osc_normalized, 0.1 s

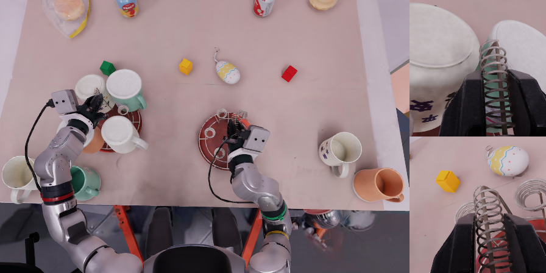R 351 -104 168, 93 8 -35, -9 -90 -43, 17. L 435 261 156, 88 -19 -43, 1 -91 42, 14. Camera 137 -5 853, 26 -3 -97, -2 -100 2

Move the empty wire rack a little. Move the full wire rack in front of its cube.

[-0.002, 0.003, -0.014, 0.000, 0.000, 0.000, 1.00, 0.001, 0.012, -0.030, 0.000, 0.000, 0.000, 1.00]
